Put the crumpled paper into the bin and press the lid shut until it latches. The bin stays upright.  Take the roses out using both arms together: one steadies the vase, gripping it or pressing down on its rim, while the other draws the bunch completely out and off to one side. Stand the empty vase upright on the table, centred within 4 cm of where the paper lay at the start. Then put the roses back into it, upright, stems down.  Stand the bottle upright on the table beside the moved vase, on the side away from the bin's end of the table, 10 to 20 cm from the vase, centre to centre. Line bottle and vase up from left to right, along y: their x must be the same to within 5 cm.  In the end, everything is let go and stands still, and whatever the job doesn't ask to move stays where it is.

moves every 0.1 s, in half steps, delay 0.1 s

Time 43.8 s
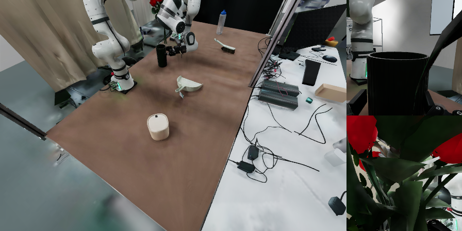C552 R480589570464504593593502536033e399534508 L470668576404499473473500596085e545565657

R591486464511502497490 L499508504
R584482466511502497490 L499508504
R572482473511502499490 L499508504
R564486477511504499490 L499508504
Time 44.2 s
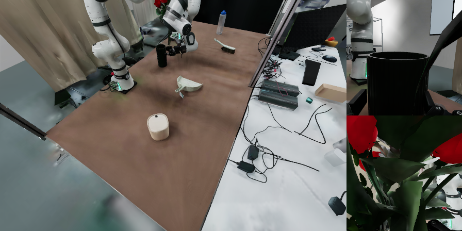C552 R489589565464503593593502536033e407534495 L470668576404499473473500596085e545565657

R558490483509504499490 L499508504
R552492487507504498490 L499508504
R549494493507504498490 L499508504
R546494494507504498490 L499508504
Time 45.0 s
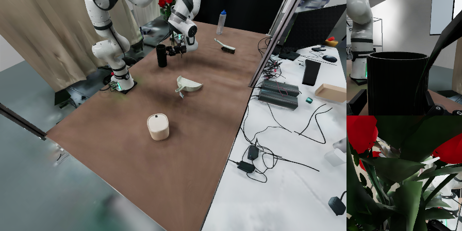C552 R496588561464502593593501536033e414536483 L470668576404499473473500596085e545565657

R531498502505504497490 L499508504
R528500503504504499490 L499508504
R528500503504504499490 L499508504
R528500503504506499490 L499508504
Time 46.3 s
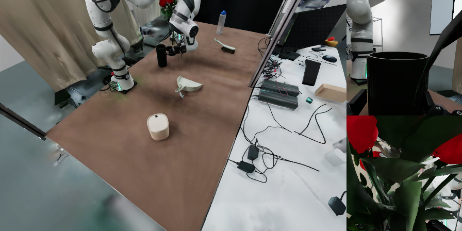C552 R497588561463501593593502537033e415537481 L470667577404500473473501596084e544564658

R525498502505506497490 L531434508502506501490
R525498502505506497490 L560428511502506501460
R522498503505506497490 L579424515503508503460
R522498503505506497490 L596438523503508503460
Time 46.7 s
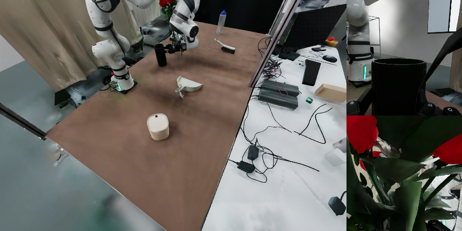C552 R497588561463501593593501537033e415537481 L473661579403501476476502597064e544560661

R520498502505504497490 L604456529503508503460
R520498502505504497490 L607470533503506503460
R520500502505504497490 L581480524504504506460
R520500502503506497490 L581484524504504506460
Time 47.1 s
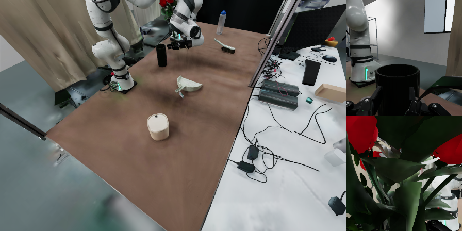C552 R497587561463501593593501537033e415537481 L486658583403501478478502597034e547557665

R520500502503506497490 L584486525505506504466
R518500502503506497490 L596486529505508504475
R518500502503504497490 L582484520505506504484
R532500517503506497490 L587484518503506503493
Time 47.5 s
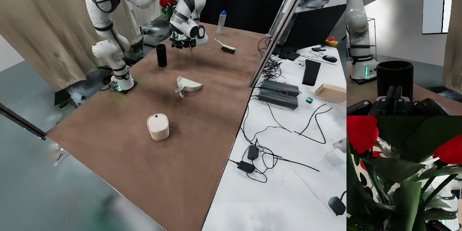C552 R497587561463501593593501537033e416538481 L496658588402501479479502598000e551556667

R545500529503508497490 L591484519503506503500
R556500541503508499490 L600484522504508501500e547510517
R548498532504506499490 L586484515504506501500e543510516
R555498537506506502490 L590484514503506503500
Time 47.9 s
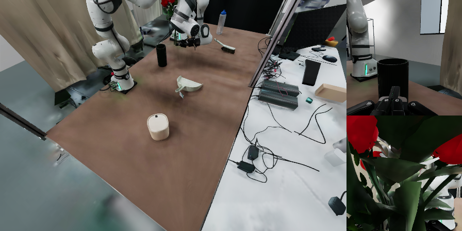C552 R501588565465502594594500535033e418539480 L507658593402501481481502598000e555556669

R563498539506508502490 L593486517503508503500
R573500549506508502490 L601488520505510504500
R559500538506506502490 L584490513505508504500
R561502539504506501490 L591494512505506504500
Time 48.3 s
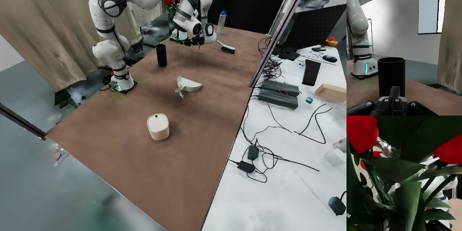C552 R508587572467501594594500533033e423541478 L517656597402501483483502598000e559557672

R565504540504506501490 L595498518505508504500
R573504547502508501490 L606500524505508504500
R561504539504506501490 L589500516505508504500e553534506
R562504541504506501490 L596500516505508504500e558536508
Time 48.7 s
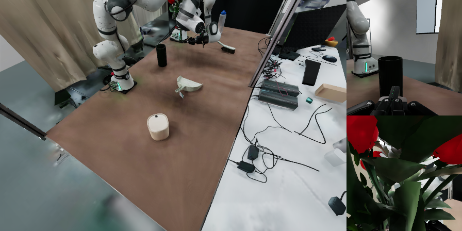C552 R514587578469501595595500531033e428545476 L528656600401502484484503599000e563558674

R566506544504506501490 L599500519504508506500
R573506549502508501490 L608498522504508506500
R560506541502506501490 L589500516504508506500
R562508543502506501490 L593502517505508504500
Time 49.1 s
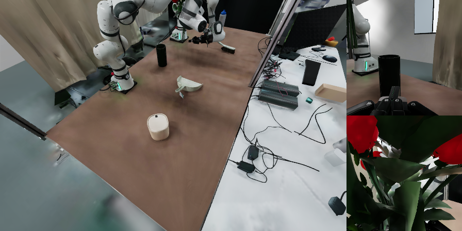C552 R521587584471501596596500529033e434548477 L539655604401501486486503599000e568560676

R567508545502506501490 L598502521507510504500
R576510552501508503490 L609502527507510504500e560550511
R583510562501508503490 L607512526507508504500e563554512
R589510569503508503490 L601522526505508504500
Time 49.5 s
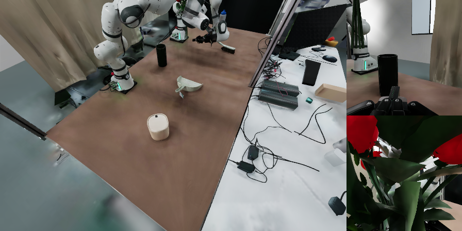C552 R528587591473501596596500527033e440553478 L549656608401501488488503599000e573563677

R581512562504508501490 L580524519505506504500
R585512563504508501490 L558536510505506504500
R589514562501508503490 L539544502505506504500
R583512556501508503490 L529542501505508504500
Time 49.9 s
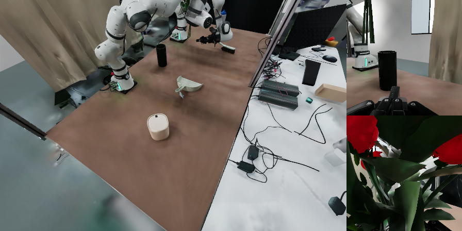C552 R537587600476501597597499524033e448559482 L556660610401501488488502599000e578568678

R580512557501508503490 L527538500503506503500e541552503
R577514554501508503490 L527532500504506501500e539546508
R572516551501508503490 L529528501
R566516544502508501490 L534524500
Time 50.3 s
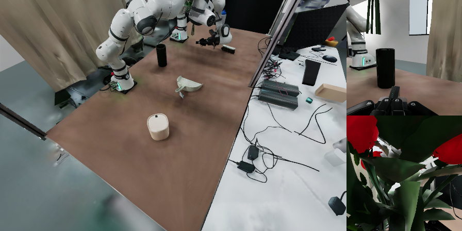C552 R545587608478501597597500522033e454565488 L555664610400500490490502600000e581572678

R553516532502508501490 L534518500
R548516526501506503490 L532518498
R543516522499506502490 L530518499
R541516522499506502490 L530520499e529530514
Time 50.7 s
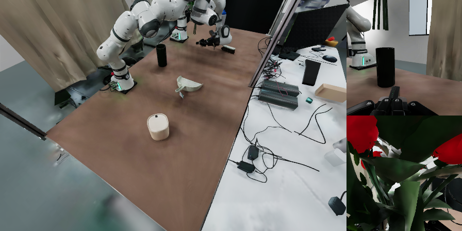C552 R549587611479500598598499521033e457570491 L556665610400499490490502599000e582573678

R539518523499506502490 L530520499e532532517
R537518522499506502490 L530518499
R537520522499506502490 L532518500
R537520522499506502490 L532518500
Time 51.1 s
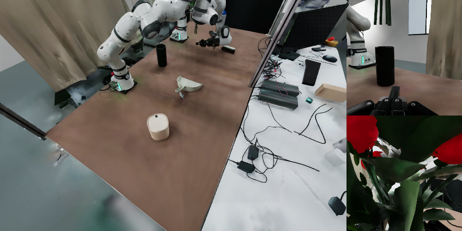C552 R551587614479500598598499521033e459573494 L555666610400500491491502600000e583574679

R534520519499506502490 L530518497
R529520514499506502490 L530514497
R526520511499506502490 L530512497e524526512
R523520507497506501490 L530512499e523524514
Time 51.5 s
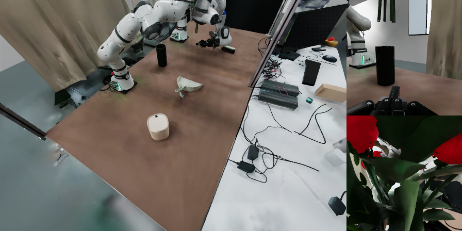C552 R553587615480499598598499520033e460574495 L555667610400500491491502600000e584575680

R521520507497506501490 L530510499
R520520509497506501490 L532510500
R518520508497506501490 L532512500
R518520508 L530512499
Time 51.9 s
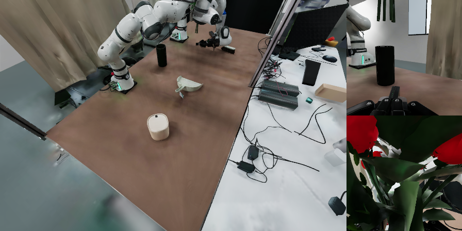C552 R553587615480499598598499520033e460575495 L556667610400500491491502600000e585575680

R518520508 L530512499
R518520508 L530510499
R518520508 L530510499
R518520508 L530510499
R518520508 L530510499
R515518507 L530510499
R511512506 L528510498
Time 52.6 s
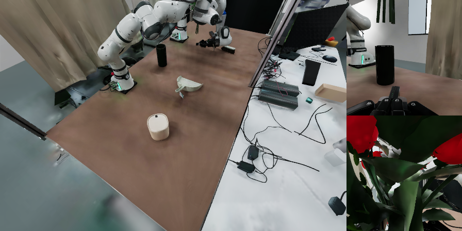C552 R555589616482500598598500518033e460575496 L557667610400500491491501600000e586576681

R506506502 L520506498
R504502499 L511504499
hold
hold
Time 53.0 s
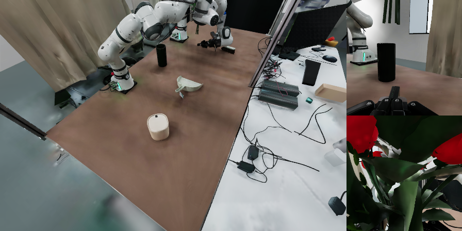C552 R555589616482500598598500518033e460576496 L559669610400501490490500600000e587577681

L499496502
L499496502
L499494502
L499496502
L499496504
L499496504
L499496504
R499498470 L499496504499502502540
R500496441 L499496504499502502540
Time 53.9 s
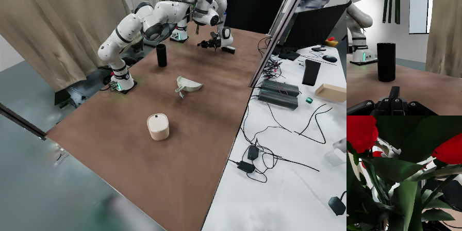C552 R556589616482500598598500518033e460576496 L559669610400501491491500600002e587578681

R499496437 L499496504499502502540
R491494417 L499496502499500502539
R481494410 L499496502499500502531
R473492401 L499496502499500502522e510504514
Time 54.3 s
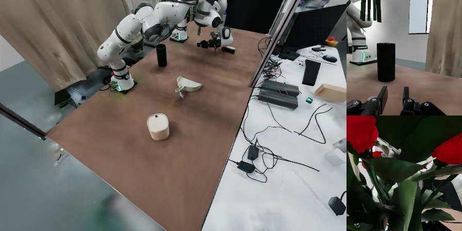C552 R560589606484500599599500516033e460575492 L559669610400501491491500600037e587578682

R470494419 L499496502499500502514e512504514
R466492417 L487490500502500494505
R464492417 L473488498504498487500
R462492408 L457484497504496480500
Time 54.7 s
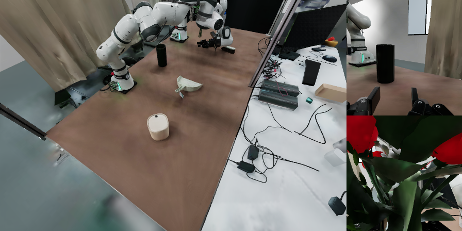C552 R560588594484500599599501516033e459573486 L559668609400501491491500600051e587577683

R464494423 L456484500504496480500
R465494419 L444476505506496475500
R466496416 L435470506508494469500e428388527
R465494407501494496490 L423466505510492463500e410374532
